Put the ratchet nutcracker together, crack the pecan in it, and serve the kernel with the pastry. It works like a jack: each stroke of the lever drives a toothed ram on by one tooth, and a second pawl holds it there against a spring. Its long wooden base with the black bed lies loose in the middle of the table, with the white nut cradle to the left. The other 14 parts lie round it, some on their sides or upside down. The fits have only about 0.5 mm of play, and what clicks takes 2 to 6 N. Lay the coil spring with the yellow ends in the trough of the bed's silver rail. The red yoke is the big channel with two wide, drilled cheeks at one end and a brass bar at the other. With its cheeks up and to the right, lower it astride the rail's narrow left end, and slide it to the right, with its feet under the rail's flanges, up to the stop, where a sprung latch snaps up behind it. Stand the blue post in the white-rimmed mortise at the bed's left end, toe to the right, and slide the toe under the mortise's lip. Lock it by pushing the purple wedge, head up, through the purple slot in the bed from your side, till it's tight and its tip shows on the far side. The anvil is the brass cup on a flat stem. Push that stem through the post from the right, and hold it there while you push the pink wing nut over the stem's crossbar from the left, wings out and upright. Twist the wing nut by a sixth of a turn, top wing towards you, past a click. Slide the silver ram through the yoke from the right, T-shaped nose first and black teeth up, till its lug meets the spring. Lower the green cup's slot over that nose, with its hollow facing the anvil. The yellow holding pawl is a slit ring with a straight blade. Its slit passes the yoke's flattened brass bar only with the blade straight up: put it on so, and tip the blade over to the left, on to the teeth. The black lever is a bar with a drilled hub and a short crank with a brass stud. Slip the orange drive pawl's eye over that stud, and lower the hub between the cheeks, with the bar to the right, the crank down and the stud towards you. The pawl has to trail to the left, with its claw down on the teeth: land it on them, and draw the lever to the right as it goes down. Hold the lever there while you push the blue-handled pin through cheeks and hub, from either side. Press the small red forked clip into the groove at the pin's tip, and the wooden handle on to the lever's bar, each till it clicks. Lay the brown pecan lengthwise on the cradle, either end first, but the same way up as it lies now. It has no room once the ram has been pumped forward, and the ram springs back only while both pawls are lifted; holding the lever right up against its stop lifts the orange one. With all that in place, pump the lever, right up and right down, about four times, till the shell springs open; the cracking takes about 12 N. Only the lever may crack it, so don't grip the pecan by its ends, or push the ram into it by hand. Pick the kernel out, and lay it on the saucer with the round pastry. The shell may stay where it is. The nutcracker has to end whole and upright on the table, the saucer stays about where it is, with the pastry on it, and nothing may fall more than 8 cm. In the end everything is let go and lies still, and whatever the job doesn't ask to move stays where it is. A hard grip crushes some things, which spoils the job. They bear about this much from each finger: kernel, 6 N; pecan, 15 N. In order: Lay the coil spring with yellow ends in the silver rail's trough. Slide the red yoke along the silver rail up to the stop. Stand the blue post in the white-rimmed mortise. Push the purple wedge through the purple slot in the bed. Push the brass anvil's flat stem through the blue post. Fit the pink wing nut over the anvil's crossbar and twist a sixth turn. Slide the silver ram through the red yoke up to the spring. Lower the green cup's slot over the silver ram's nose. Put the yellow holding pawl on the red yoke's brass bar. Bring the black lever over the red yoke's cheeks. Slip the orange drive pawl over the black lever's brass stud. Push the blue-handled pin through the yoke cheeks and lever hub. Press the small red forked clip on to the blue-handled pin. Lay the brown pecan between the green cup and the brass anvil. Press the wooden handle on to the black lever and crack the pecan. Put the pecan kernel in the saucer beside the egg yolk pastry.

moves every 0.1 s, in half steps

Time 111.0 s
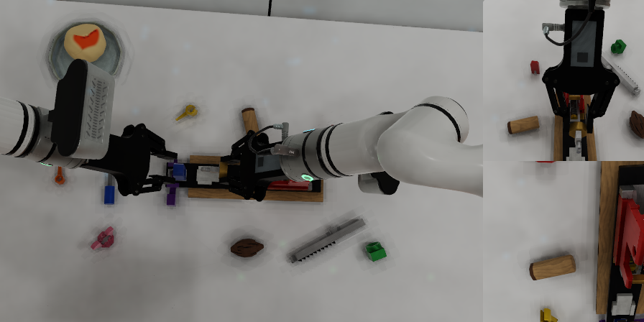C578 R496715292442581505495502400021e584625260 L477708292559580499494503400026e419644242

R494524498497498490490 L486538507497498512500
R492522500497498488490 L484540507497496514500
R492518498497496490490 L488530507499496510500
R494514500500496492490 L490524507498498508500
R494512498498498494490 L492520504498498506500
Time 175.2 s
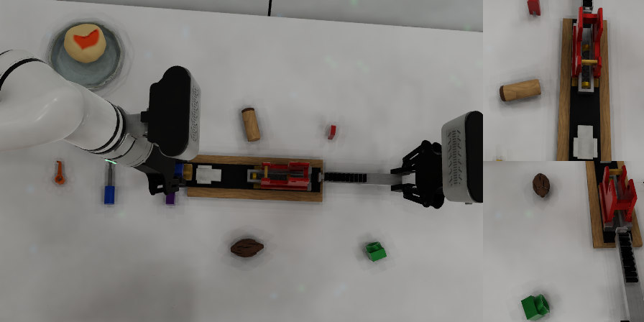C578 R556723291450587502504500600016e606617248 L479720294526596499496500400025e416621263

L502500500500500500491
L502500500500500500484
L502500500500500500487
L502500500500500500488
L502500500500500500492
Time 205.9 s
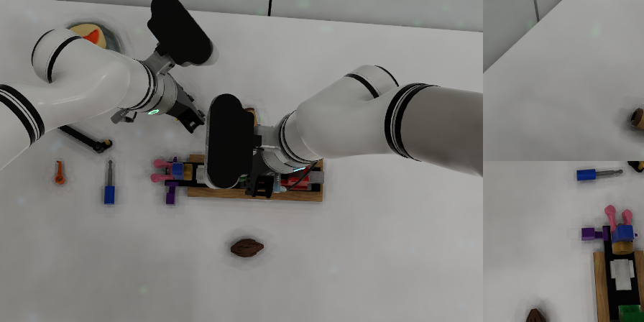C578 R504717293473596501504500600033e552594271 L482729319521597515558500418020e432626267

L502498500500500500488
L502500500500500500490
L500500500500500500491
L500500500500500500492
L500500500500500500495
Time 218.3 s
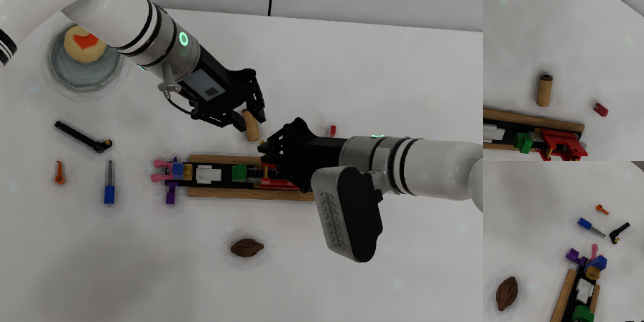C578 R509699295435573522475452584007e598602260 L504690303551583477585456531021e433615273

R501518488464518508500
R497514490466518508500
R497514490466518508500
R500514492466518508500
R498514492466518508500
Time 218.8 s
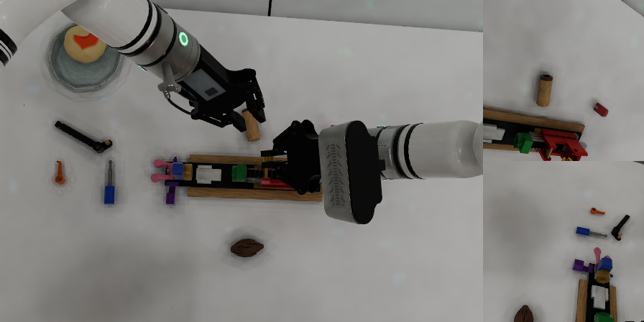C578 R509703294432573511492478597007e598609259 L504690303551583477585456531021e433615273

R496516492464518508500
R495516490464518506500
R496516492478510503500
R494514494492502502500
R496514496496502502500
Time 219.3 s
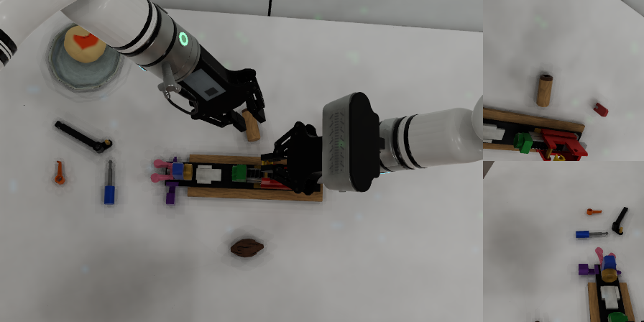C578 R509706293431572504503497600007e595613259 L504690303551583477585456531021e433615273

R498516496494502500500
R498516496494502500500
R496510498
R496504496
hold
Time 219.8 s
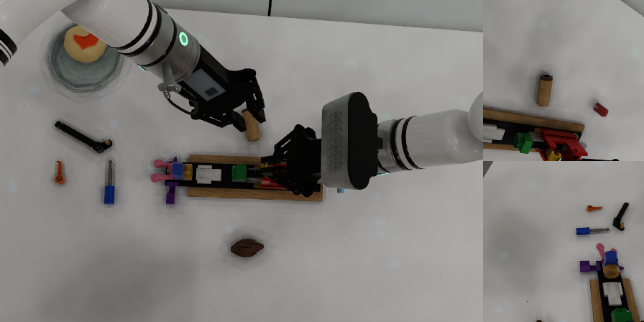C578 R509709293430572503504500600007e594615259 L504690303551583477585456531021e432615272

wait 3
L487508487508512496500
L473518473515526489500
L462528470517526489500
L464528470517524489500
L466526468517524487500
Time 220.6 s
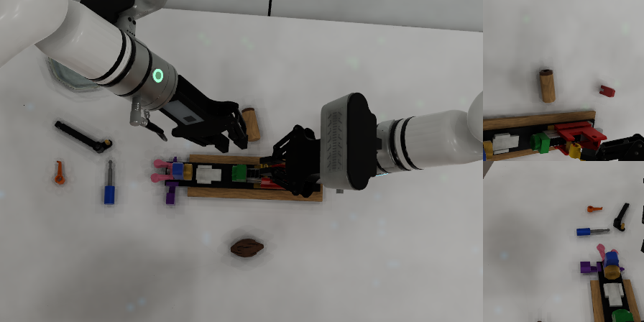C578 R509709293430572503504500600007e594615259 L498694296553582477584446503021e423620267

L462526470517524487500
L464526470517524489500
L466524468517524489500
L466524468519524487500
L464526468517524487500
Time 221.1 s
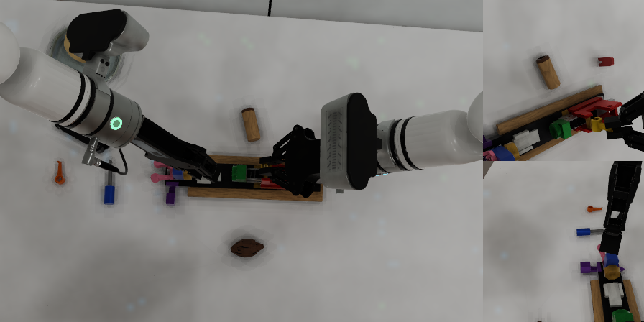C578 R509709293430572503504500600007e594615259 L489701288556580478575440472021e413626258

L466526468517524489500
L468524466517524489500
L466524466519524487500
L464524466519524487500
L466524464517522489500
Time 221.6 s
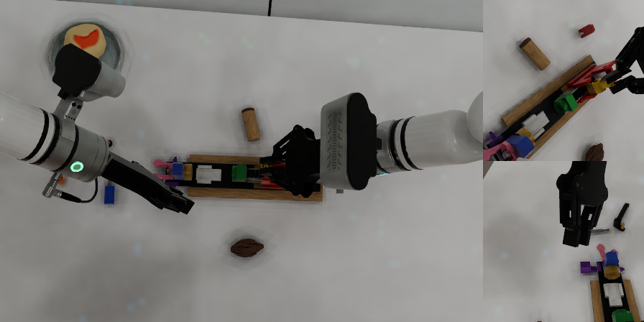C578 R509709292430572503504500600007e594615259 L481707279559578478557441444021e408631248

L468524464517522489500
L481514479510512493500
L481514483508510494500
L481514481514516491500e499516476
L479516475510514493500
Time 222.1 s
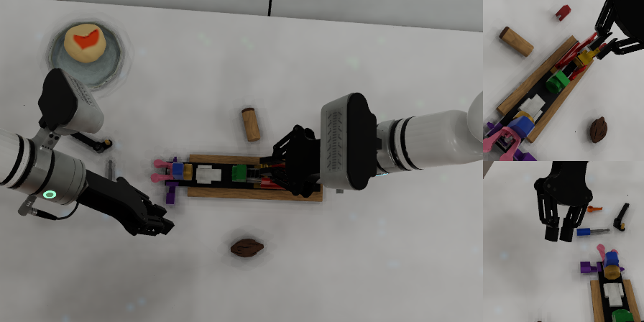C578 R509709292430572503504500600007e594615259 L475710274561576479543445428021e405633242

L491510482504506496500
L491508488506504498500
L491508490508508496500
L489510491506506496500
L491508490504506498500
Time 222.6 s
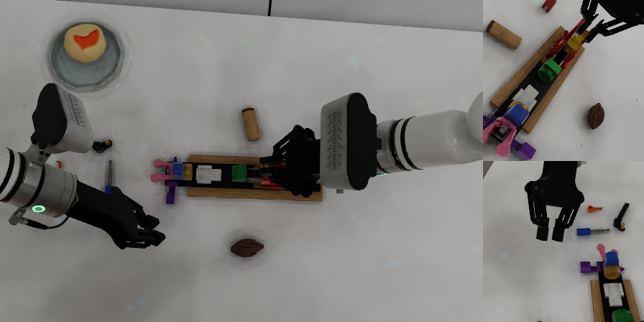C578 R509709292430572503504500600007e594615259 L473712271562576479536448422021e405635239

L493506488506506496500
L491508490506506496500
L491508490504504498500
L498502496
hold
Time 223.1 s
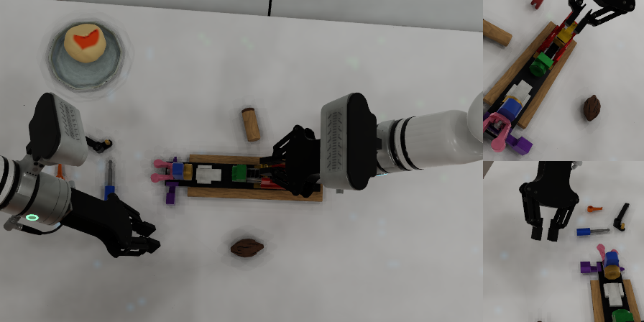C578 R509709292430572503504500600007e594616259 L471714269562575479532451419021e404635238

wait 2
R500502500
R502506500
R502508500
R500508500
R498510500
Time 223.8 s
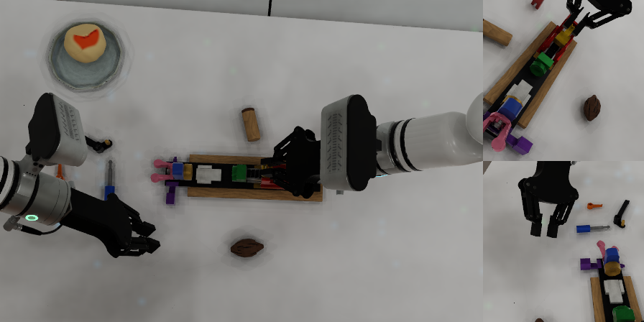C578 R509711292430572503504500600007e594617259 L471714269563575479532451419021e404635237

R498512500
R500510500
hold
hold
hold
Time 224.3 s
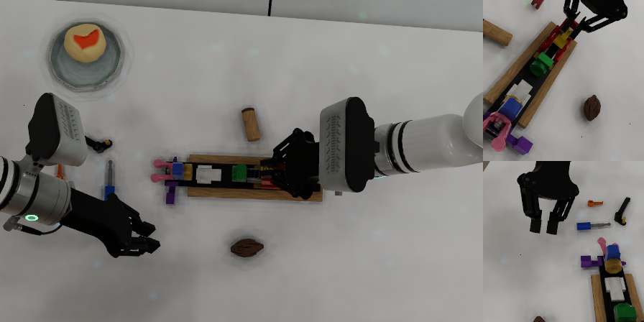C578 R509712292430572503504500600007e593618259 L471714269563575479532451419021e404635237

hold
R500504500
R500508500
R500508500
hold
hold
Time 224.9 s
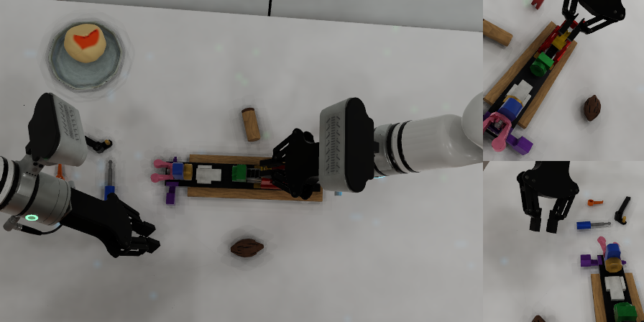C578 R509713292430572502504500600007e592618259 L471714269563575479532451419021e404635237

hold
R500502500499500490500
R498502500499500482500
R500502500501496476500
R500502500501496476500
R500502500503496476500
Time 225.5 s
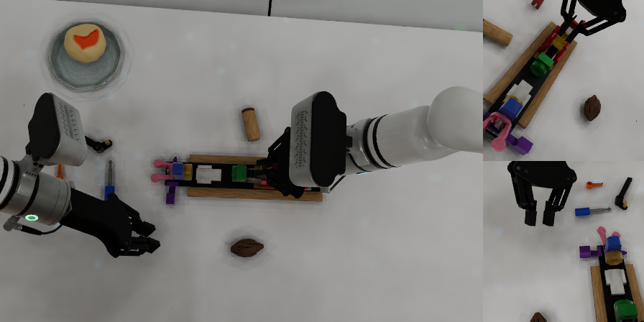C578 R508713293442582502506502600007e585609266 L471714269563575479532451419021e404635237

R500502500503496476504
R500502500501496474500
R498502500501496472500
R498502500500496470500
R498502500500496470500
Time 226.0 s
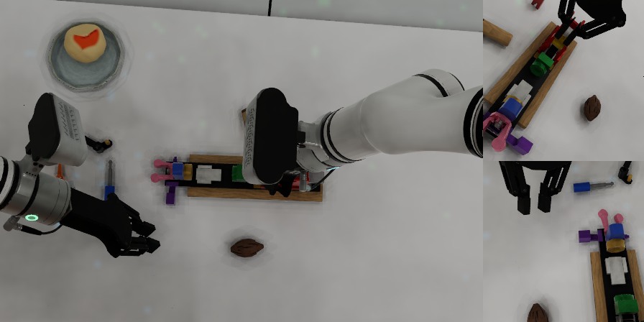C578 R507714293463593501506501600007e566596272 L471714269563575479532451419021e404635237

R498502500500496470500
R498502498500496470500
R498504498500496470500
R498504498498496470500
R498502498498496470500
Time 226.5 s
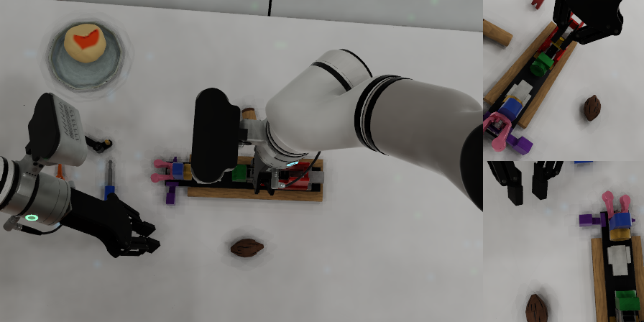C578 R507715293488599500505501600007e545592270 L471714269563575479532451419021e404635237

R498502496498498470500
R500502496499498482500
R500502496500498494500
hold
hold
hold
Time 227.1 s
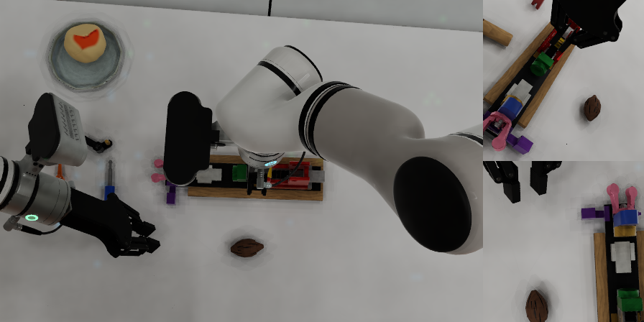C578 R506715293498600500505501600007e537595267 L471714269563575479532451419021e404635237

R502498500500500500514
R502498500500500500511
R500498500500500500508
hold
hold
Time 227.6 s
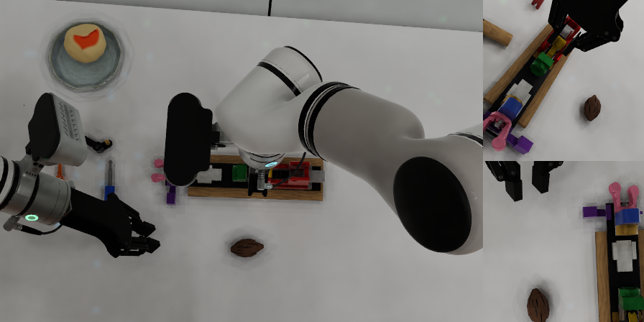C578 R507715292498600499504501600017e537594267 L471714269563575479532451419021e404635238

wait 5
R500494500 L489502517497492514500
R500486500 L480502533495484528500
R500472502 L472500546500484534500
R500462500 L470500546502484534500
R500474502 L468500546502484534500
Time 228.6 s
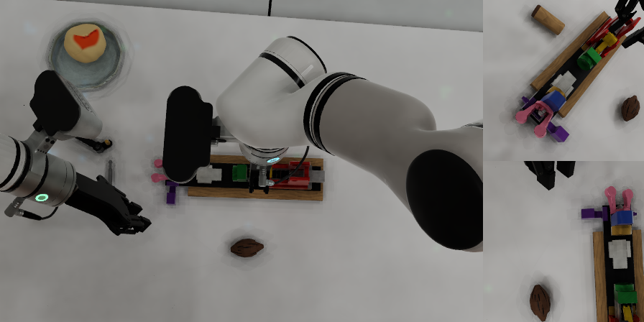C578 R507710293498600500505501600017e537590267 L466714277545588484555458428021e402631242

R498490502 L470500546502484532500
L482498529485450525500
L495498512469414518500
L494502500463404516500
L496502500463406514500
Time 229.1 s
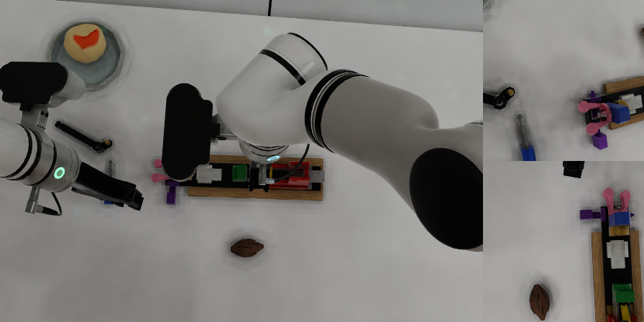C578 R507709293498600500505501600017e537589267 L463714281536592487592462488021e403628244

L500500500465406514500e510518491
L498500496463404514500e512520493
L500502494463406514500
L500502496461406514500
L491510515481438521500
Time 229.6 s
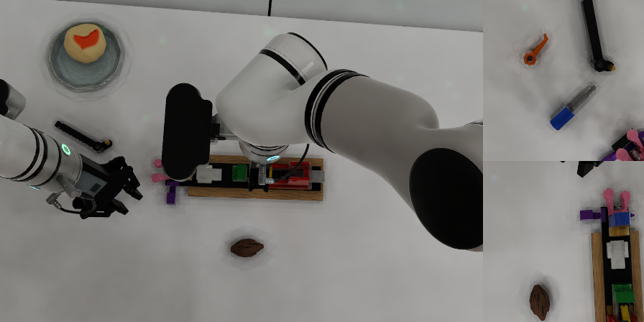C578 R507709293498600500505501600017e537589267 L462715282535593488567485573021e405632245

L480520531497472528500
L487512525503492518500
L489508523503492516500
L483512523501486520500
L485512527503488520500
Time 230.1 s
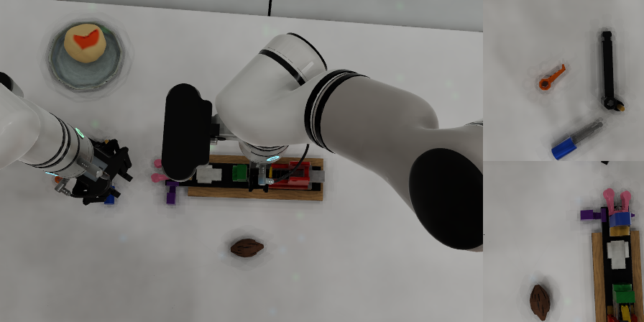C578 R507709293498600499505501600017e537589267 L458718289519598493557495582021e410632250

L493506514503494512500
L495506510500496508500
L491508511501494510500
L491506513503494510500
L493506510503496510500
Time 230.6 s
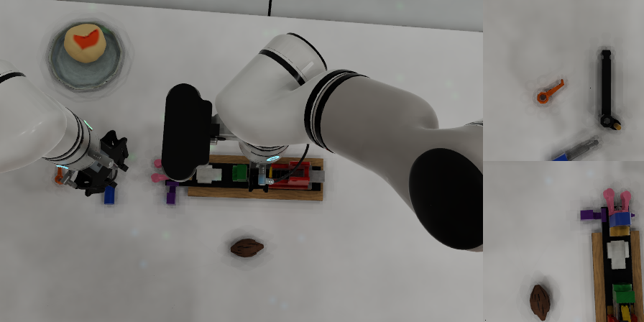C578 R507709293498600499505501600017e537589267 L456720292511599496552498585021e414632253

L491506511501494510500
L495506510501494510500
L494504508502496508500
L498502502
hold
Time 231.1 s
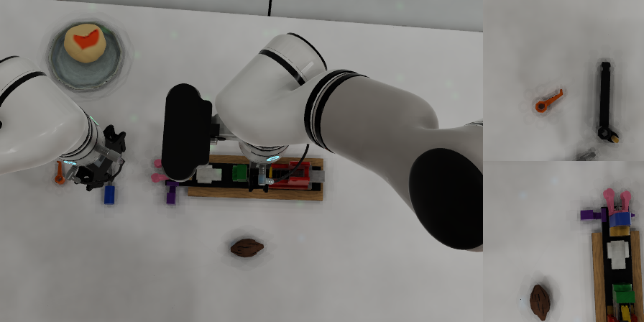C578 R507709293498600499505501600017e537589267 L455721294505600497549500587021e417632255

hold
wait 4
L479504523
L462508542
L460506548
L472508538
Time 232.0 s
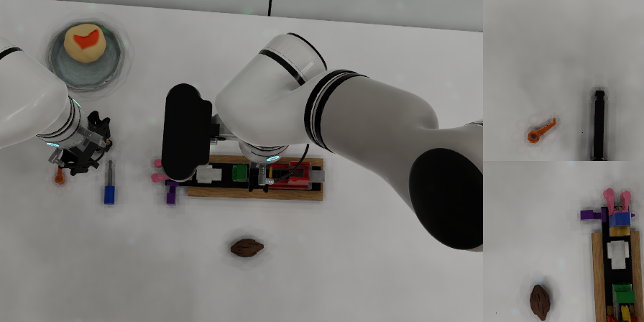C578 R507709293498600499505501600017e537589267 L448723300504600497550501587021e417630257

L478510533
L480510529
L487508523
L495504512
L500508506
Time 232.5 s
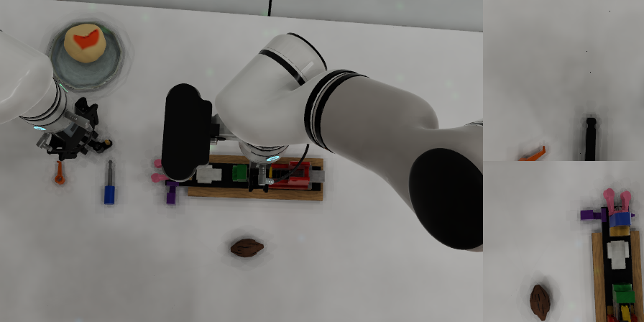C578 R507709293498600499505501600017e537589267 L444725305504600497549501587021e418630259

L502512504
L502514504
L502512504
L502512502
L502512502
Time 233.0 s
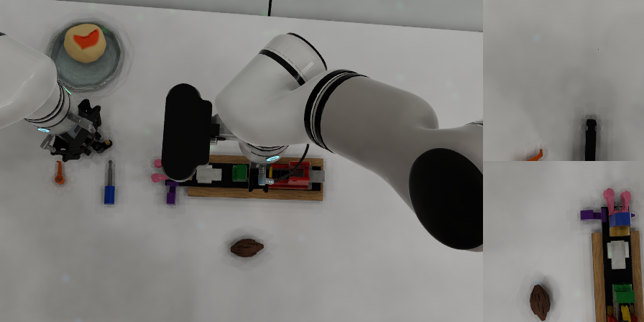C578 R507709293498600499505501600017e537589267 L444728305505600497549500587021e420631259

L500508502
L500504502
hold
L500500502500500500491
L500500502500500500491
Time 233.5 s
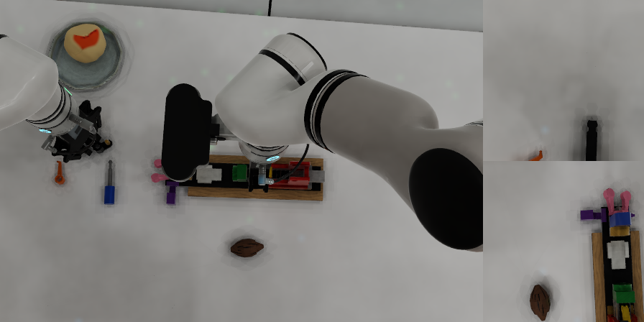C578 R507709293498600499505501600017e537589267 L444729305505600497549501587016e420631259

L500500502500500500487
L500500502500500500490
L500500502500500500492
L502500500500500500495
L502500500500500500495
